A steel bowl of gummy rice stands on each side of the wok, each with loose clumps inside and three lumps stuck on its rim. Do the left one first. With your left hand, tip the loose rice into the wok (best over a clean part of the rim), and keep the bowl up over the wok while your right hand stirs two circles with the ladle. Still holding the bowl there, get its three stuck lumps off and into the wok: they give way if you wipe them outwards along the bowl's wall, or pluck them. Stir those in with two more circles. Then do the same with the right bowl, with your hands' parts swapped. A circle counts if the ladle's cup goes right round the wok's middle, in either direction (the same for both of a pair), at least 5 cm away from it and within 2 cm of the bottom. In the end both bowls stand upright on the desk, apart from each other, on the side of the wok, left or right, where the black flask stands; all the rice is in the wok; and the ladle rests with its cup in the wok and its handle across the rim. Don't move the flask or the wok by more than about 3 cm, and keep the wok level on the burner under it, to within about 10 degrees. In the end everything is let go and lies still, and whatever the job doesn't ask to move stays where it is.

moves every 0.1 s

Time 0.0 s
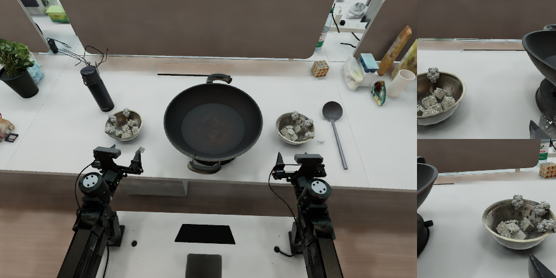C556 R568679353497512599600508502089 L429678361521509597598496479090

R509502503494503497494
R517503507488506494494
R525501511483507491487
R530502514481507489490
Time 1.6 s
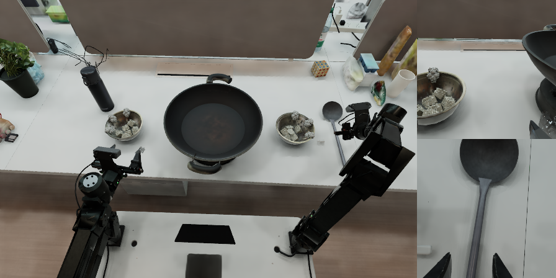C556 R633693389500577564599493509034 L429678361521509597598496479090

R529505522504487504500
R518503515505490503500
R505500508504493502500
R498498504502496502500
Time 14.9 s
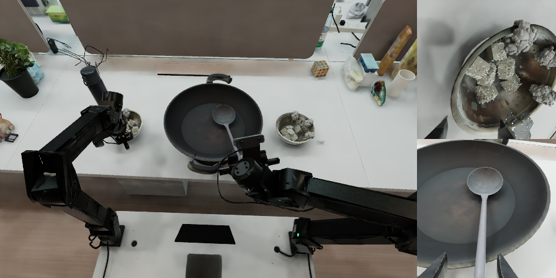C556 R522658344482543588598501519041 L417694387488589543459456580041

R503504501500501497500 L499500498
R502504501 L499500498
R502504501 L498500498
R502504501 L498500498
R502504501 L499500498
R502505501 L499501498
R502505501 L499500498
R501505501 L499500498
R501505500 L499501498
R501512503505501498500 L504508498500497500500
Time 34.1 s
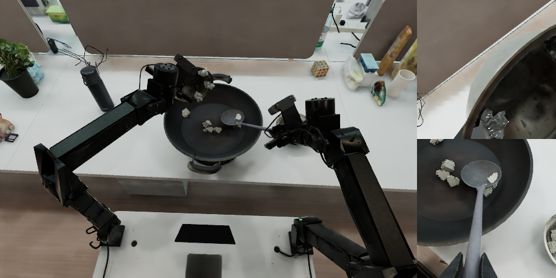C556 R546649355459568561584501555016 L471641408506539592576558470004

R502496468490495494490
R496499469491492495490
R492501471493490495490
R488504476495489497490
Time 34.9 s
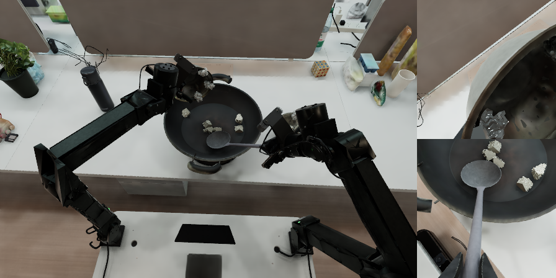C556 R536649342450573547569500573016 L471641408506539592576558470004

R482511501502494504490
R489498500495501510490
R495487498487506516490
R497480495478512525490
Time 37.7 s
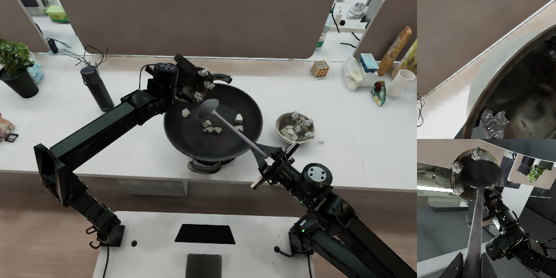C556 R531647341438505578428533440016 L471641408506539592576558470004

R501502502
R500502502
R500502502
R501502502
R501502502
R500502502
R500502502
R501502502
R492494508500499500490
R482486514500498500490
R477481520
R479479525
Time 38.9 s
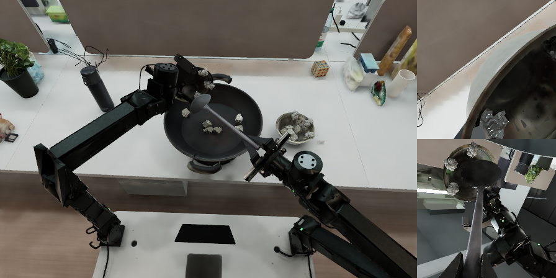C556 R525644347436507576429533438016 L471641408506539592576558470004

R483485528502502501490
R485491529502503501490
R489498526502503500490
R491500523502503501490
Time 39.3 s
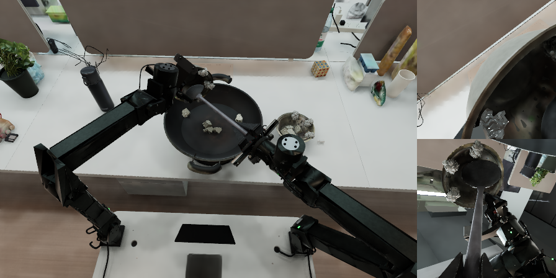C556 R519644357438509578428533439016 L471641408506539592576558470004

R496505514502502501490
R499509506
R501514502
R501518502
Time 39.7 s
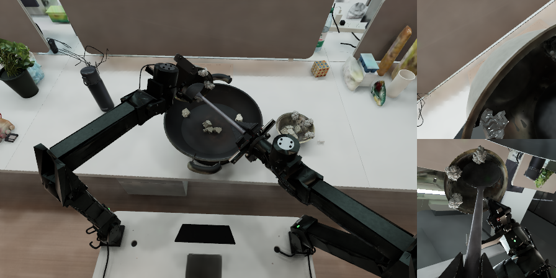C556 R518647360439506579427533441016 L471641408506539592576558470004

R503517496
R505518491
R507519488
R508520487
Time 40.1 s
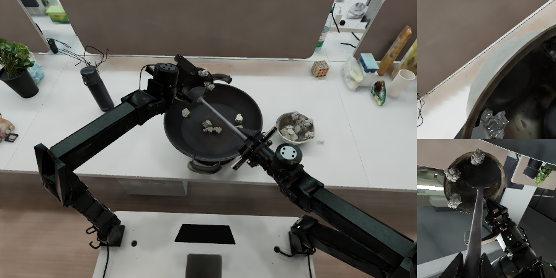C556 R520651356438503579426533441016 L471641408506539592576558470004

R508520487498500498490
R508521487498499497490
R509522485497499497490 L497499501
R509521484497499497490 L497499501
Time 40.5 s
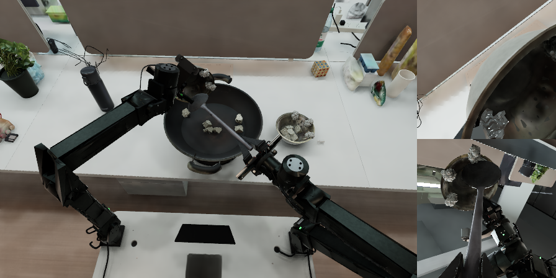C556 R523654350437503578427533440016 L472641408507539592576557470004

R509515485500499492490 L497499500
R508503487506499489490
R506490491515499481490
R505480494522498474490
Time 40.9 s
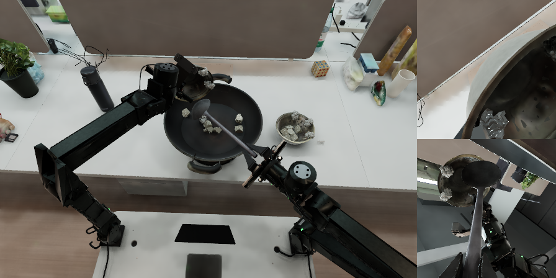C556 R526652345436504576435550443016 L471641408506539592576558471004

R504476496526498468490
R503476495528497465490
R497482503523498471490
R491488511517499478490
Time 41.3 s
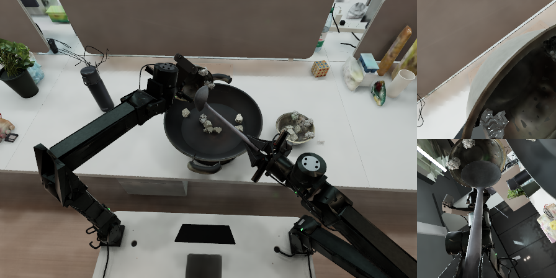C556 R525642345435505575462584461016 L471640408506538592576557471004

R487496521509501487490 L500502500
R485496527505502494490 L500502500
R488497528504503498490
R491497526503504499490
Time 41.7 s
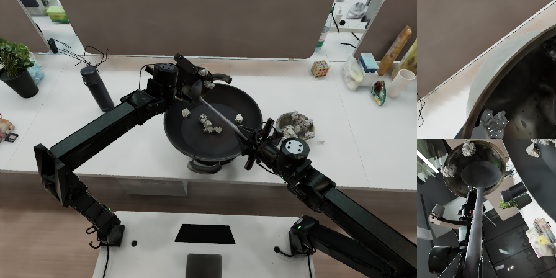C556 R520644355437510577470588464016 L471640408506538592576557471004

R501501517503504500490
R510503510504505500490
R514506501503504499490
R515509497502504498490
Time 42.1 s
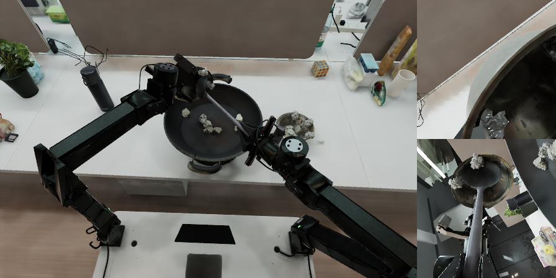C556 R523645357441507580467589468016 L471641408506539592576557471004

R514508492501503498490
R515509489500503498490
R515510488500503498490
R516512489499503498490
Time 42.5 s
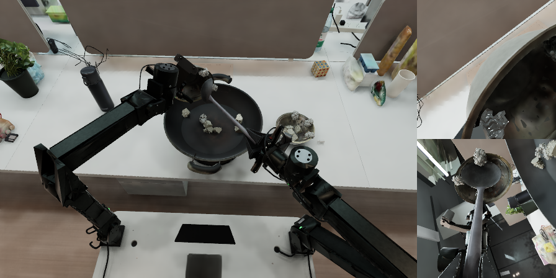C556 R528646352441505581466589470016 L471641408507539592576557470004

R516512489499503497490
R515510487499502497490
R514509486499501497490
R511509484
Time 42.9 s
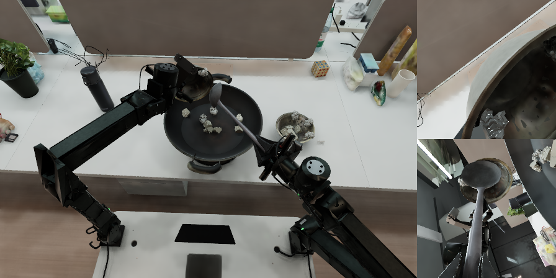C556 R533646346443504582465589471016 L471641408506539592576557470004

R505509490
R502508498
R501507502
R501505502
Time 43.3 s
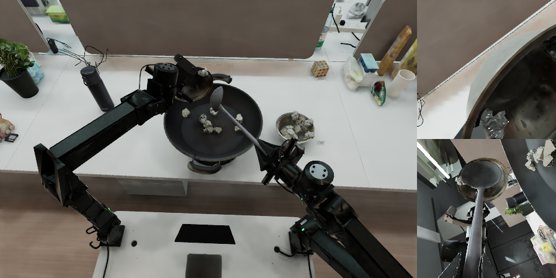C556 R534647344442505581466589470016 L471641408506539592576558471004

R501505502
R500505501
R500505501
R501505502
R501505502
R500505501
R500505501
R501504502
R501504502
R500504501
R498503500506499491490
R496502500512498484490
R493501500519496474490
R492499499525495468490
